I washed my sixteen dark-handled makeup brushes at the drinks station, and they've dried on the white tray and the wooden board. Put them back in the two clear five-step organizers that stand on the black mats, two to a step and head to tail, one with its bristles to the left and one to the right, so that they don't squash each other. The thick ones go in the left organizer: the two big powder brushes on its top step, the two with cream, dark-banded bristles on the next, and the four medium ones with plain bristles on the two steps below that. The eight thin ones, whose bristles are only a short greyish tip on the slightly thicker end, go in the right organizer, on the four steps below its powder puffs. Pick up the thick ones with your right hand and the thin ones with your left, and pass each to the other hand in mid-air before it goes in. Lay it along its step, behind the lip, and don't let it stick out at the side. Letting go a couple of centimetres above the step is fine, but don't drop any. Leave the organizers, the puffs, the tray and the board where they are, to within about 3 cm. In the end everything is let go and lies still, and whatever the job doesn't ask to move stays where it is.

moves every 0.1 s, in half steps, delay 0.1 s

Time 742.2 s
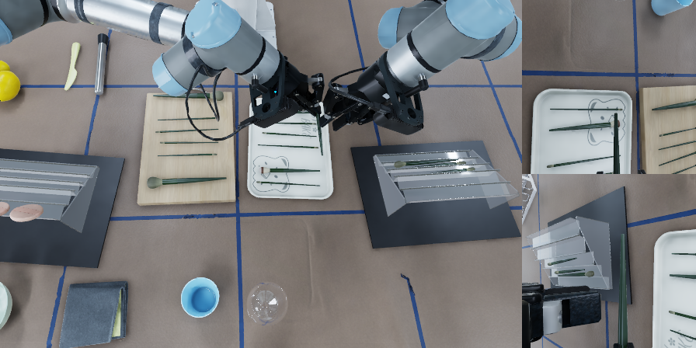C565 R541650357568573503427569499008 L544644345456590498410456496032

R504494506
R504496504
R502496502
hold
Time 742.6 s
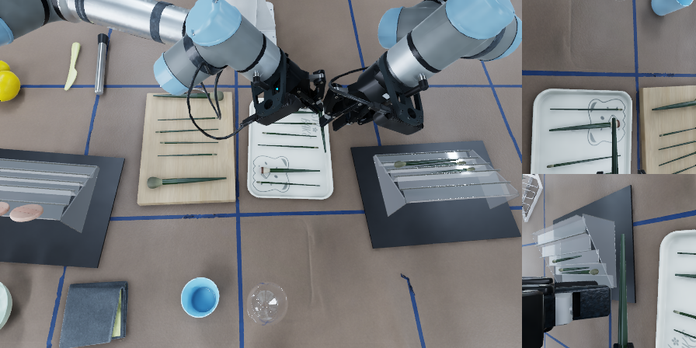C565 R541649358569572503428569497008 L544644345456590498410456496032

hold
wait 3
L498508504500500500491
L494516506500500500491
L492522508500500500491
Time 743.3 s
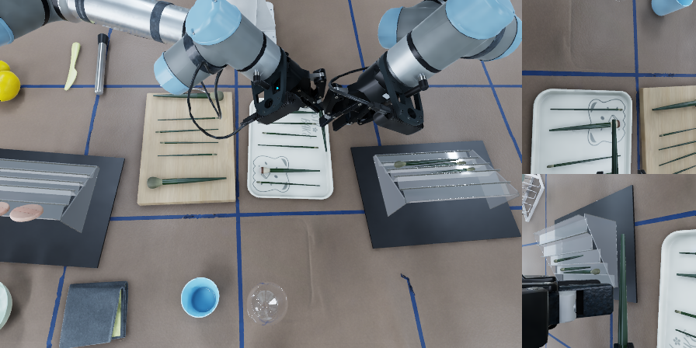C565 R542649358570572503428570497008 L544645345456590498410456496032

L492526508
L492526508500500500495
L492526508
L492522508
